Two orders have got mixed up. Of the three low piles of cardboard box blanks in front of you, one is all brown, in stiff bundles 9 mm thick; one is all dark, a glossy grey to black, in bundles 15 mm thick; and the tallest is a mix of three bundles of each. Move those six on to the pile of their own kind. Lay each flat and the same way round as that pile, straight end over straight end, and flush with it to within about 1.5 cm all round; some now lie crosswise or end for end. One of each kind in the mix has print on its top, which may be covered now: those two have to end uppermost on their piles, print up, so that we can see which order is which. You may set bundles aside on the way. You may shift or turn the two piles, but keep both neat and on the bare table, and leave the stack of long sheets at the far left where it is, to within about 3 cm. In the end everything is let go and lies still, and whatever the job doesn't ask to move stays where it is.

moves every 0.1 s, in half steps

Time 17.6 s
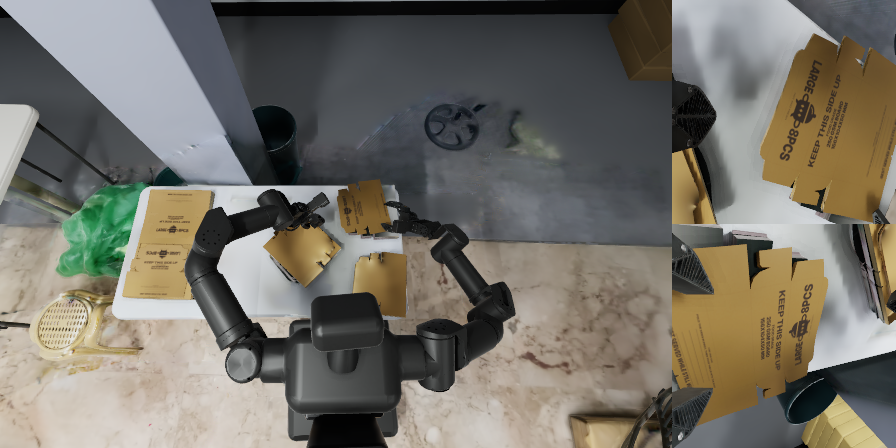C571 R554804374438562548513447584082e622739264 L488804364539589522549500413000e417695302

R474506451493508537500 L449484495510516503500
R471506449491510536500 L448488494509516504500
R467506446488512533500 L449488495509518504500
R461504445485512534500 L449488495506520505500
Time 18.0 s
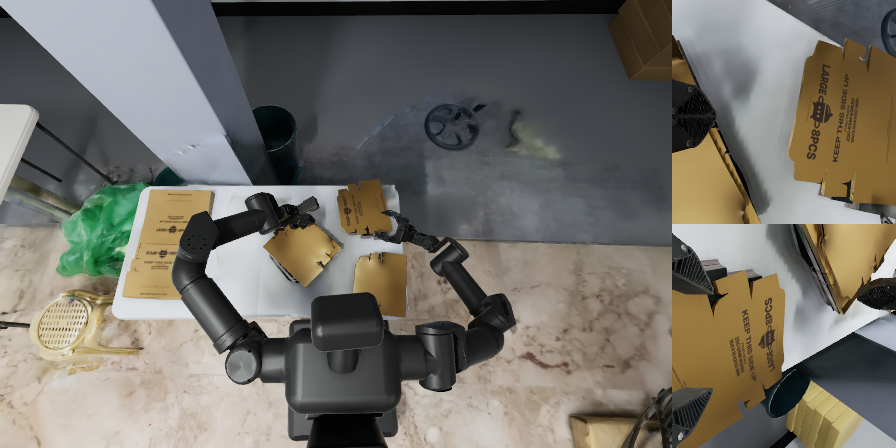C571 R548804365428548550532459585082e623742257 L478802363540589523537507407000e410692297

R460502443484514533500 L448488497506520505500
R458502442482514531500 L450488498508520506500e470492476
R456502441478516526500 L451490496504522508500
R455504443477518525500 L454490496504522508500
